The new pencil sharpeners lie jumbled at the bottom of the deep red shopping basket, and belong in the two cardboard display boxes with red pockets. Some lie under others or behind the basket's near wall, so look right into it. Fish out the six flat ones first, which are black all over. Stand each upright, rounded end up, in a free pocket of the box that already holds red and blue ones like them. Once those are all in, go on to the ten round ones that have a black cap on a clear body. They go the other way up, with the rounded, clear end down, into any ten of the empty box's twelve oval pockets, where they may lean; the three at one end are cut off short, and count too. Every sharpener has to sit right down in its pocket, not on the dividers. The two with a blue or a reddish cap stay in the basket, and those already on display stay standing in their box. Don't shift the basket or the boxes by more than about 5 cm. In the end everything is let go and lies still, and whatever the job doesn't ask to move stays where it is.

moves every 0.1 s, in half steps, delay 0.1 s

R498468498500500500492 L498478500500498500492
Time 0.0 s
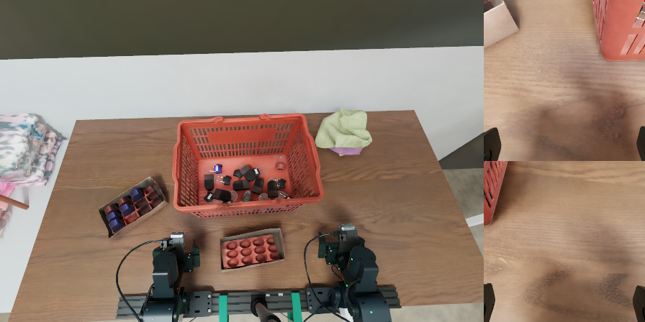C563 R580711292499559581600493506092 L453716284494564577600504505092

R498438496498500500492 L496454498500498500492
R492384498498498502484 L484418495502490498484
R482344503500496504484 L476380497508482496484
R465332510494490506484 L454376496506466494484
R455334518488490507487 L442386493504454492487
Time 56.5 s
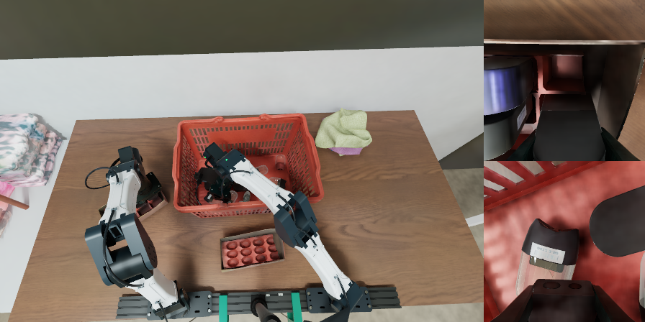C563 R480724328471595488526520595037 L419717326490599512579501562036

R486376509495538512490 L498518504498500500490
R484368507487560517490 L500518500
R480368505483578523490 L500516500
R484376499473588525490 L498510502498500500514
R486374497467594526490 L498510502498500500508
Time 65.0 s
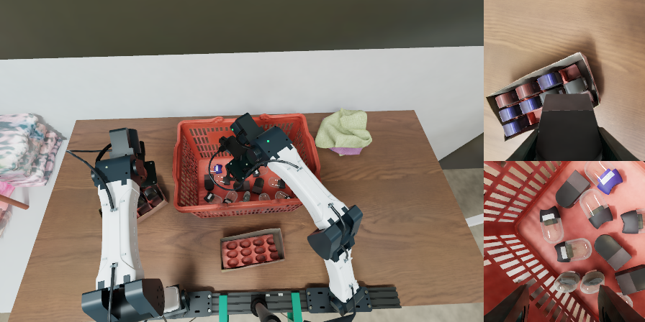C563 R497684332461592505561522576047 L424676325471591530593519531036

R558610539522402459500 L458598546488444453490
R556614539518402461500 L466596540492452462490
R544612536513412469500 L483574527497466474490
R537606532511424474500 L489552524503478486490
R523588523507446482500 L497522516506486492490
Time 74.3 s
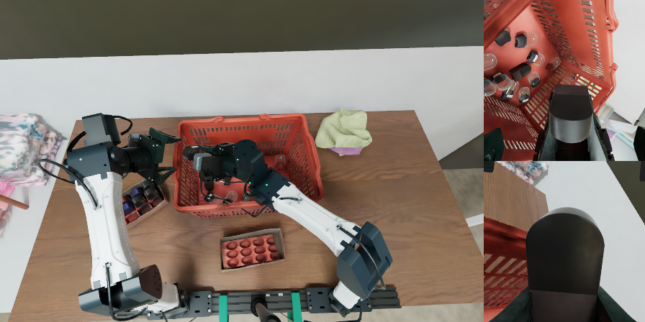C563 R471661339416526548516428568037 L458650332556566550524429566088

R500508500 L519492487
R500506500 L517492487
R500504500 L515492487
L510492490
L506496494
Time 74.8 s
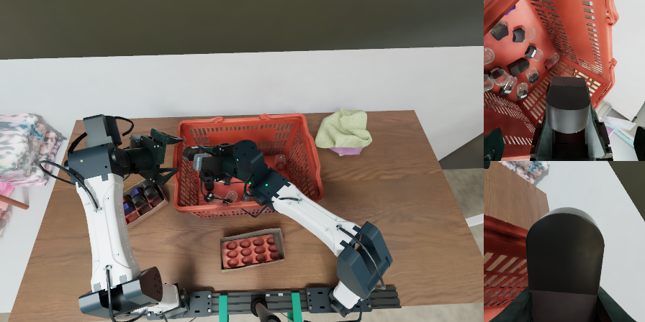C563 R471662339416526548516428568037 L460649330558565549523429566088

hold
hold
hold
hold
L506514510502502502500
L511524519504504502500
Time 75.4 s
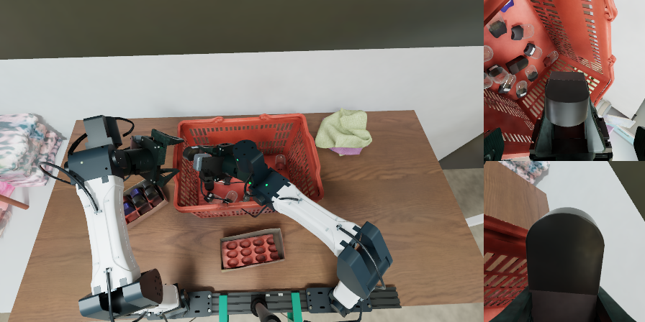C563 R471662339416526548516428568037 L460649330558564550524428565088

L521534525
L527536527
L525530521498498502492
L515522513496496502492
L502512506496494504484
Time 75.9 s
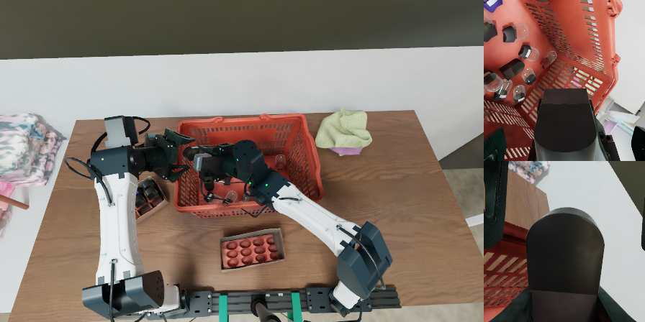C563 R471662339416526548516428568037 L466655335561563548526426562083

L496506504498494504484
L492502504500494506484
L492502504500494506484
L492502502500496506489
L492500502500496504500
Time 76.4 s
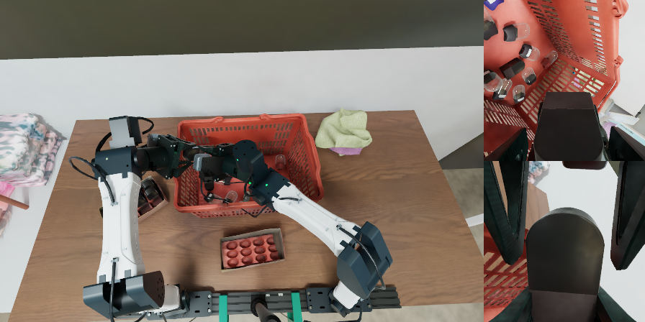C563 R471662339416526548516429568037 L467656336561563548525427564054

L494500502502496504484
L494498502502498502492
L496500500500498502484
L498502500500500500484
L498500500500500500484
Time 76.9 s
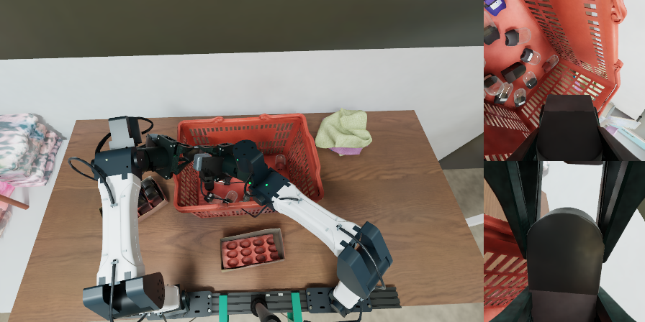C563 R471662339416526548516428568037 L466656336559564549526427564036

L498500500500500500484
L498500500500500500492
L498500500500500500492
L500500500500500500492
hold
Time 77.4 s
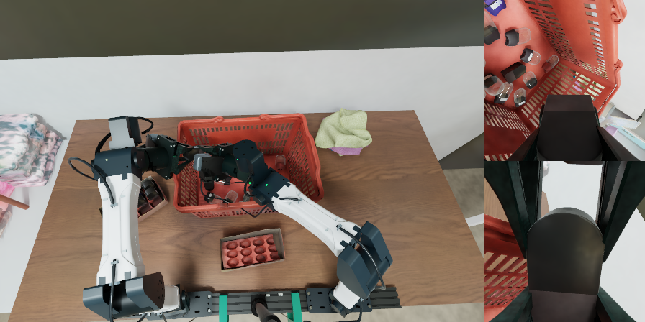C563 R471662339416526548516428568037 L466656336559564549526427564036

hold
hold
R500502500500500500518
R500502500500500500518
R500502500500500500512
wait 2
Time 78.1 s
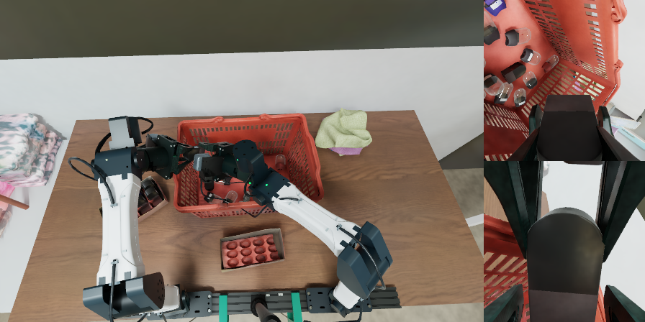C563 R471662339416526548516429568054 L466656336559564549526427564036

hold
R527498489492502500500 L479488487500498504490
R553496478484506499500 L457478474500496508490
R575496479460518498500 L418472462505494526490
R585476488442528503500 L384468459512494543490
R580476506430542507507 L368488456509498558490
R563478519428550509507 L362506454505502566490
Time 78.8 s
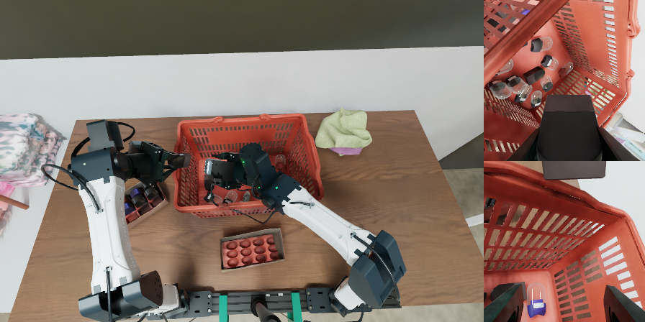C563 R484673333426553542517454587058 L452654327547574548530435570036

R551480526429558511500 L366534454497508570490
R545492530430564509500 L368552452491512570490
R545520532428570505500 L374572448481518567490
R545536532428574501500 L381590442473522563490
R545540532434580499500 L387602443467526559490
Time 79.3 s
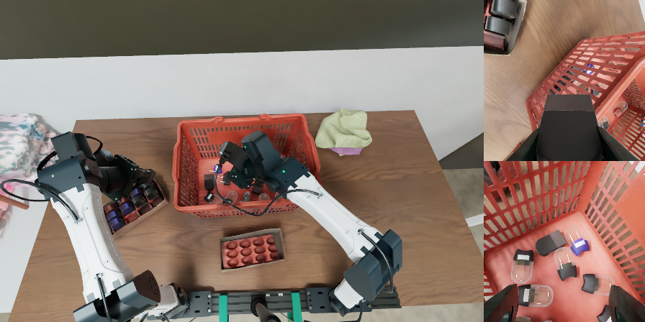C563 R494678334444575535547495588061 L430663318520588542553454571036

R545538532440582497500 L389604443465528554490
R545542528444586493500 L395608443464530550490
R547546528448588490500 L398612445462532546490
R547552528453592486500 L416612452464528536490
R547556530457594482500 L432610457467524526490
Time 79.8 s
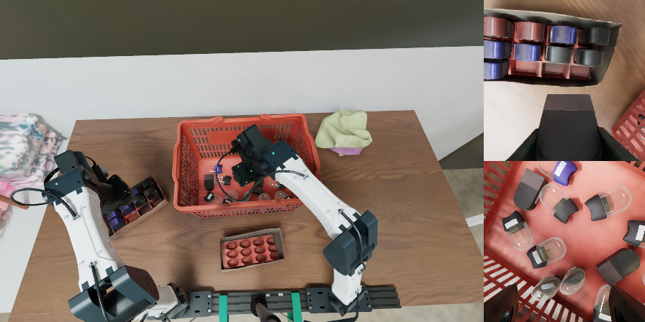C563 R504691334469593518584518550061 L412684309497597524573486567036

R549564528463594478500 L455596468473516515490
R549572528467594474500 L471582477480510507490
R545580526475584475500 L481552485486506503490
R537584526483574477500 L487532487490504502490
R527570521491552484500 L486522491492502502490
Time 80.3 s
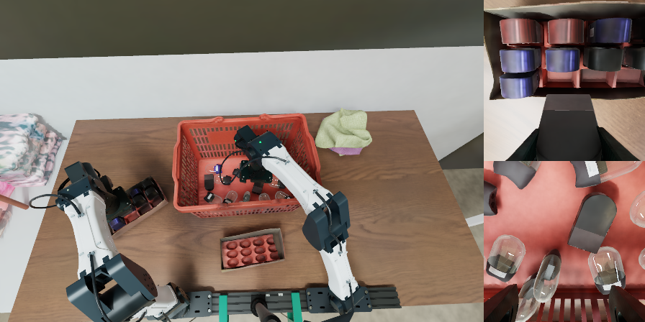C563 R514708336494600500600506496061 L406697306490598514579499561036

R519554517496536490500 L488520491492500502490
R511528515502520494500 L488518493494500500490
R509516512502512496500 L490518494494500500490
R509510512502508496500 L492518494
R507510512502506498500 L496512496
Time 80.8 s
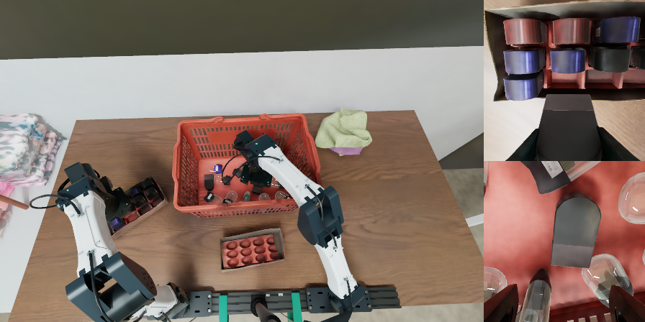C563 R516716336500600496598499478061 L405698305489599513580501560036

R507510512 L496506498
R507510512
R508508508
R504506506
hold
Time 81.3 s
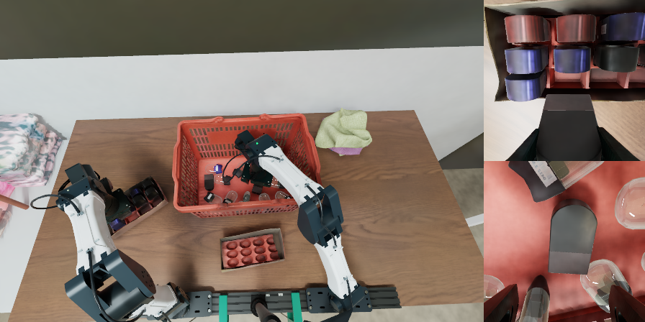C563 R517717337500600497597499476061 L405699304489599511580502560036

hold
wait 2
R502498502506500502500 L498510504498500498490
R504498502510498504500 L496520508
R508512498506500500500 L494530510496498496490
R506510500502500498500 L496532508494498494490
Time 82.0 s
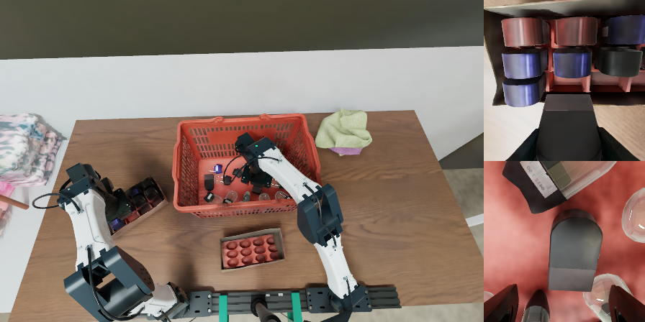C563 R517722338501600498597499476061 L404702305490599510580502560036

R502514504500500498500 L496534506494498494490
R502532500496500496500 L494534510494500496490
R504540498494500496500 L496528510
R504538496494500494500 L498526506496500496490
R504520496 L504520498494500494490
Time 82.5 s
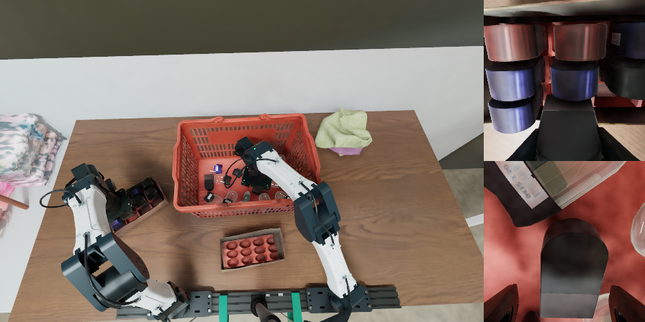C563 R518728338503600496597496476061 L403709307493600506580502560036

R502506498 L508520492492500494490
L508516492492500494490
L510514490492500494490
L506520494492500494490
L502524500494498494490
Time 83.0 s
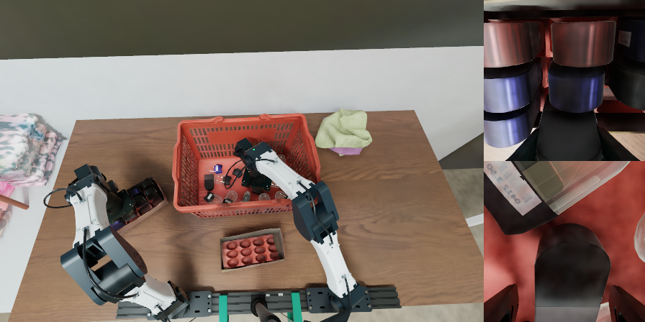C563 R518730338504600495597495476061 L403713307496600503580502560036

R500500498498500500492 L502518500496500496490
R500500498498500500492 L502508500
R500500498500500500484 L502498500
R498498500500500502484
R500498498500500500484
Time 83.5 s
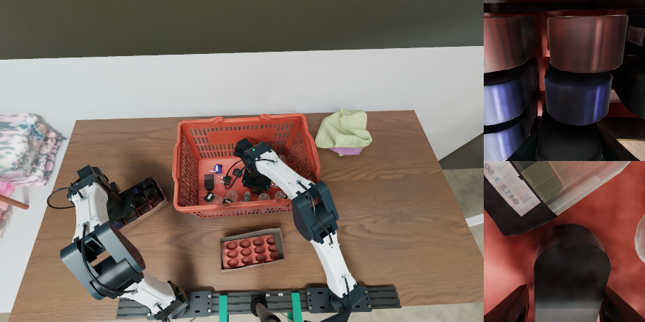C563 R518730338505600495597494476043 L403716306498600500580502560036

R500498498500500500484
R500498498500500500484
R500498498500500500492
R500498498500500500492
R500498498500500500492
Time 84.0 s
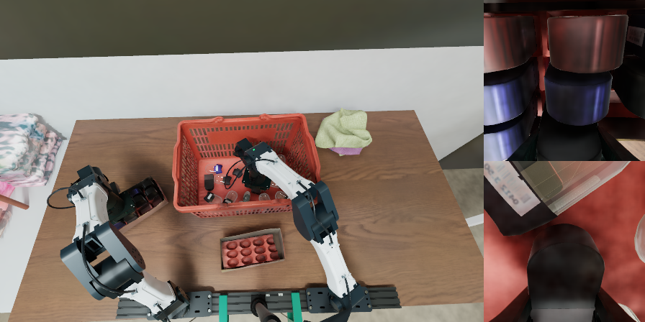C563 R518730338505600495597494476037 L403716306498600500580502560036

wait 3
R498472500500496502490 L498506504
R496444500502492504490 L496514506
R478402507511472513490 L496518506498500498490
R455366522525452525490 L496522504
R439346527536432536490 L498520504
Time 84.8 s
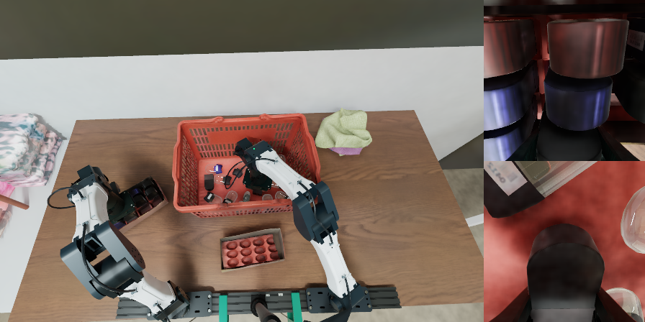C563 R519727336506600493598493481037 L403717307498600500580502560036

R427342525542416540490 L496510504
R419356516548406536490 L496506504500500500514
R420376506549402530490 L496506504500500500508
R426392495549400522490 L496506504
R430400493551400518490 L496506504
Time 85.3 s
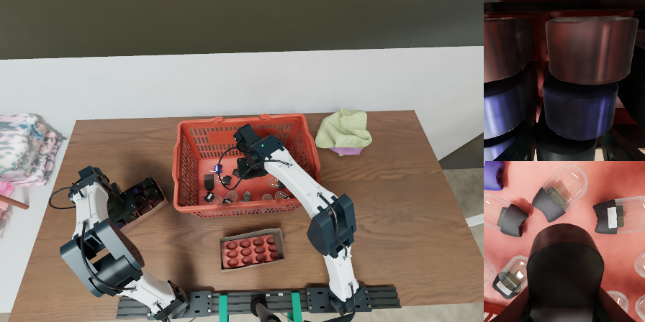C563 R507703342482597519595512529037 L403718306499600499580502560045

R430400491557402515490 L498482504
R429396487561404513490 L498458504
R429396481568406509490 L500424508504498502500
R431396477572408507490 L499402512508496502500
R433400469578414504490 L525380519518484497500
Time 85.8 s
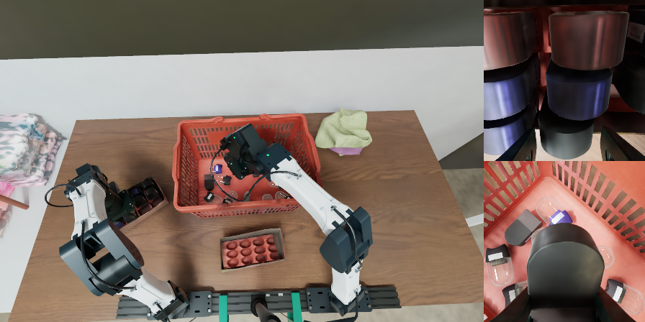C563 R495688344458583537564499577037 L403713306501600496580502560044

R436404465580418502490 L551362528532474491500
R436406457584422500490 L578356536541462482540
R436408453588426498490 L594356540547456474540
R436412445584436498490 L610364545546456466524
R437414439576446498490 L620370544542458458505
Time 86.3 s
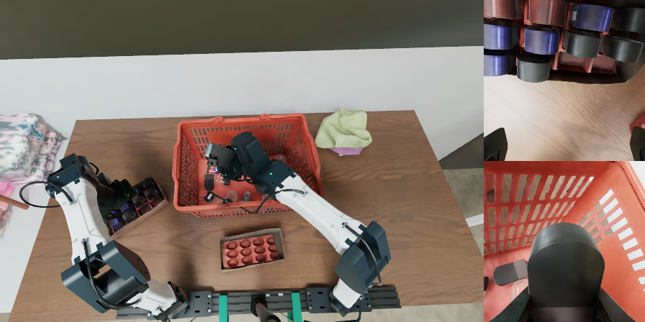C563 R481672341433555550523450584037 L414689309510598515565482574086

R447422441556460497490 L624370542538460452500
R456428450540472498490 L626368538536462448500
R474440467526484501490 L628366536533466443500
R487446481518490505490 L631366532529470439500
R495446488514494507490 L633368530523476435500
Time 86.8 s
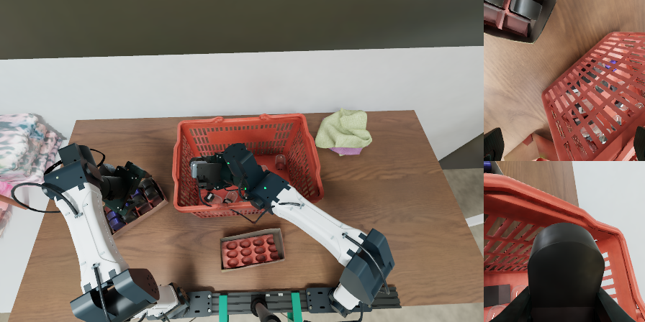C563 R473668333427548548507434575037 L432671315529589536541455579088

R494446490514496507490 L637370528519480431500
R494446490512496509490 L633386528513486435500
R494446490512496509490 L629402524509492440500
R494452490510496508490 L603432523506494454500
R494464494508496506490 L583456516504496466500
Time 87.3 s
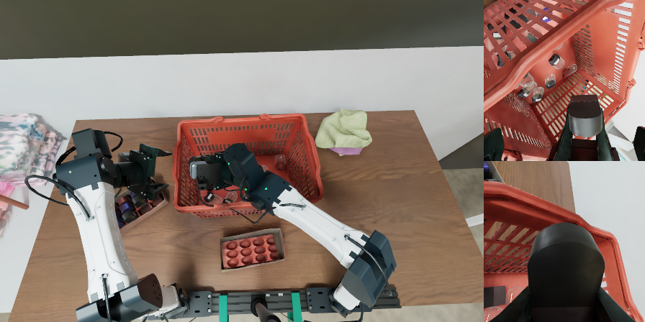C563 R473664333425545549507431572037 L455654324554569547513437577088

R496478498 L556470501501498478500
R496490502 L541480486497498484500
R498494500 L527482485498500490500
R498496500 L525482485500502492500
L525482485502502494500
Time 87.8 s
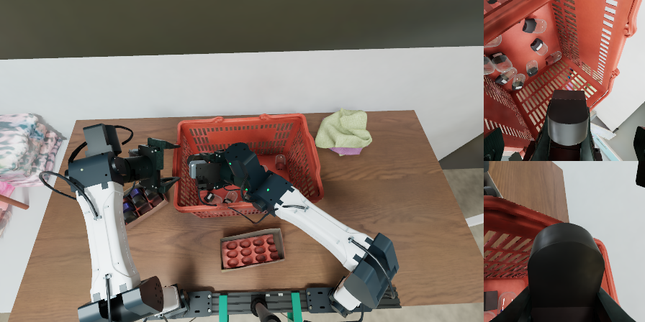C563 R473662332425542550507430571037 L459652326557566548507437578088

L525482485502504494500
L521484487502502494500
L512490493
L506498496
hold
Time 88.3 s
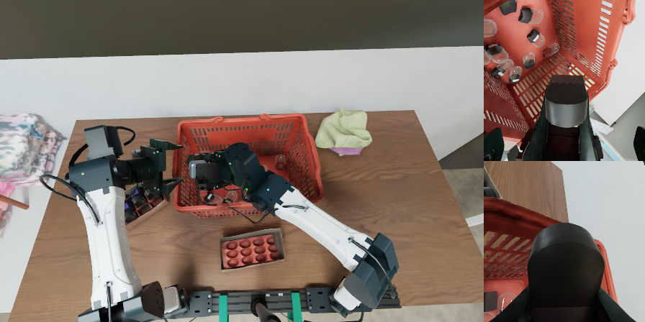C563 R473661332424542550507429570037 L462650324560564549506436577088

hold
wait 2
L508512508504502500500
L517522515506504498500
L527532519
L533534522
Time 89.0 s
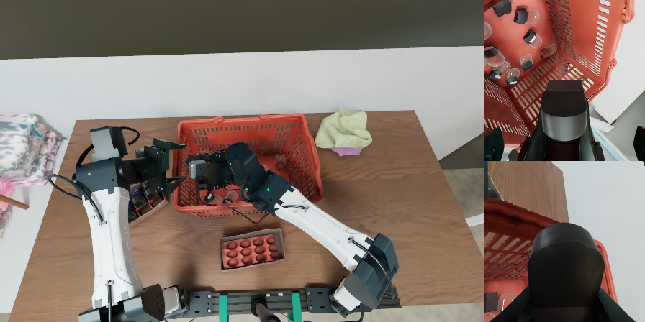C563 R473661332424542550507430571037 L464653327561562550507434574088

L529528517496500498492
L520522511494498500492
L506512506496496502484
L498508504498494504484
L492508502498494504484
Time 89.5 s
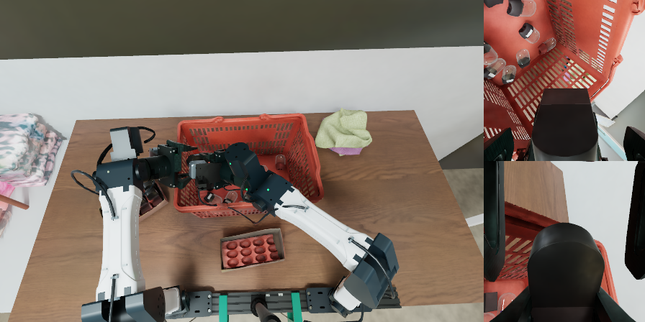C563 R473661332424542550507430571037 L470657330564560548507434574071

L492506502498494506484
L492502502500496506490
L492502502500496506500
L492500500500498504484
L494498500502498502492
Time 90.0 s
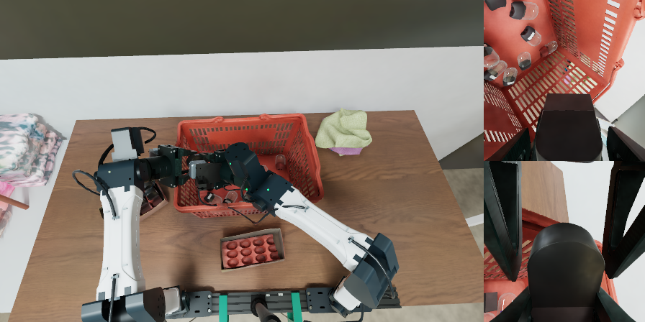C563 R473661332424542550507430571037 L469658330562562548507435575044

L496498500502498502484
L498498500500498500484
L498500500500500500484
L498502502500500500484
L498502502500500500492
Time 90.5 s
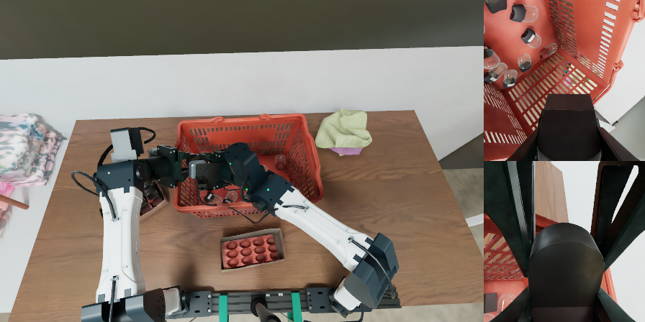C563 R473661332424542550507429571037 L469657330561562549507434575036

L500502502500500500492
L500502502500500500492
hold
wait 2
R500502502500502498540
R500502500500502498540
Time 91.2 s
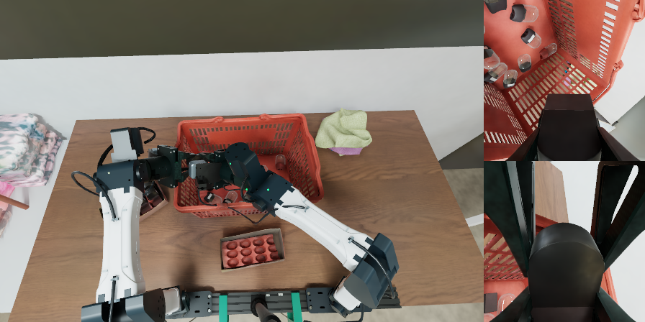C563 R473661332424542550507430571045 L469657330561562549507434575036

R500502502500502498528
R500504500498500498507
hold
R500506500
R500506500
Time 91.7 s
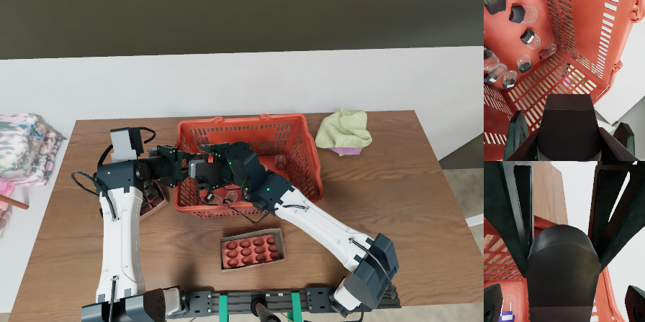C563 R473660332424542550507429571082 L469657330561562549507434575036

R500506500
R526496491496504500500 L475486487500498506490
R553486480492508500500 L449474474499498512490
R597478484476524503500 L403464470506496534490
R628474494462542508500 L367460478515498555490
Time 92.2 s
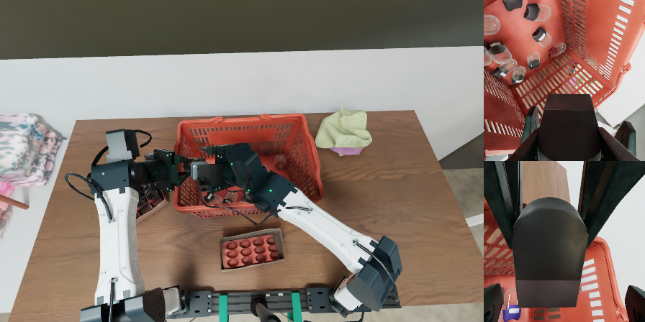C563 R476660330425545549506432573082 L465657325559566547506439579036

R639484518451560514500 L351492479511506573490
R637502532443570513500 L347522479502514582490
R628514542441576515500 L355560477492526586490
R622502548445582519500 L363582476484534585490
R620486550453586524500 L377602472474542581490
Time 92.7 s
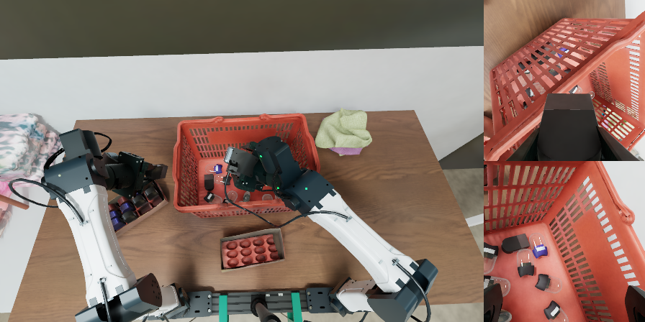C563 R502659331445563555537459583082 L439658320530584546532446578036

R618488551457588526500 L385622467467546575490
R618498553459592524500 L391636467463550566490
R616510555459594522500 L397640465459552562490
R614516555461596520500 L415634466462546550490
R616518555465596520500 L429628469464540540490
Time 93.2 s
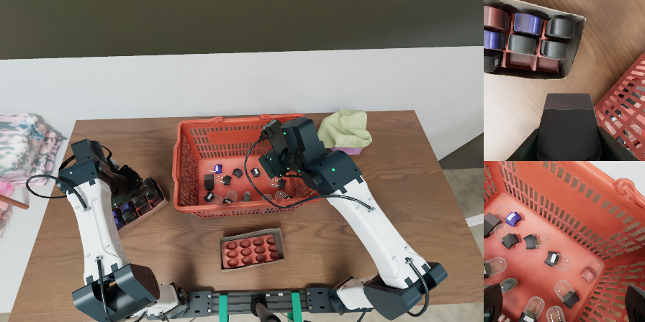C563 R526656339471576558581487557082 L422682316503597525568479570036

R618514555471598519500 L449602474473528527490
R618512553473600517500 L465580476481518519490
R618514553477600515500 L477544483489510512490
R618516553481602513500 L483520487492506508490
R612516549485596511500 L484506493496504506490
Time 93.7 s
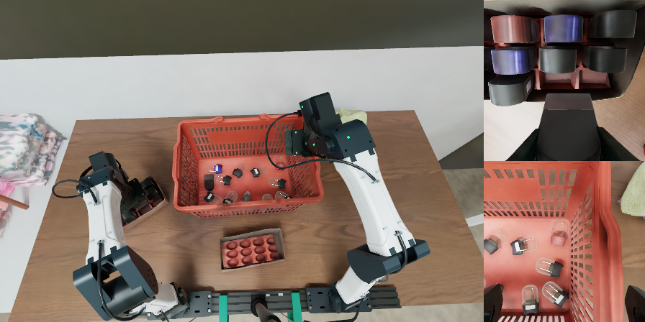C563 R549657347499587550600501501082 L416699313493599514579497561036

R604514547490590510500 L484504495496504504490
R582514540496572506500 L486504495496502504490
R565516531504556504500 L486504495
R541516518502536502500 L488504495
R528514509500522500500 L492502498
